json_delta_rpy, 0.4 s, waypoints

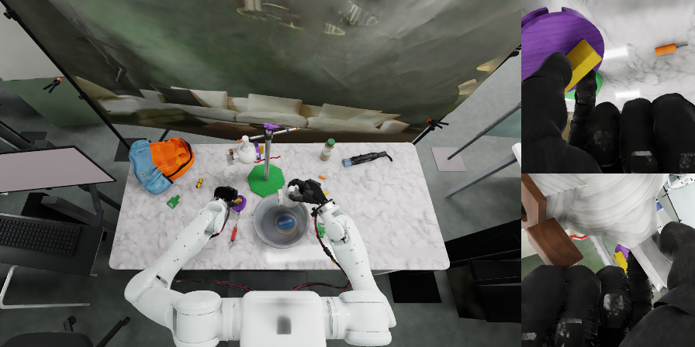R 442 -70 313, -2 93 -37, -99 -7 -11, 20, tips -20 -149 180, -16 -170 174, -14 -128 91, -2 -131 77, 6 -133 70. L 465 160 136, -9 -56 -82, 93 24 -27, 10, tips -24 154 192, -10 159 185, -29 126 96, -17 127 82, -2 122 75. Camera 47 55 1313, 43 -1 -90, -1 -100 0

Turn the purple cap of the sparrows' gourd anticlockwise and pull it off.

{"right": {"grip": 0.00, "thumb": {"thumb_x": -0.4, "thumb_y": -0.5, "thumb_z": -0.2}, "index": {"index_x": -0.1, "index_y": -0.1, "index_z": 0.1}}, "left": {"position": {"x": 8.8, "y": 66.5, "z": -56.3}, "rotation": {"roll": 29.5, "pitch": -5.8, "yaw": -11.4}, "grip": 0.00, "thumb": {"thumb_x": -0.5, "thumb_y": 0.4, "thumb_z": -0.1}, "index": {"index_x": -0.1, "index_y": 0.2, "index_z": 0.1}}}
